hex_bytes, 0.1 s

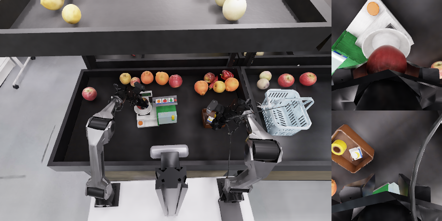R 242 879 488, -27 94 19, -60 -1 -80, 43. L -165 940 663, 28 90 34, -79 1 61, 72. Camera 1084, -2 84 54, 100 2 0

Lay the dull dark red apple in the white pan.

8008008008008008007D18087FD812800800800A2A
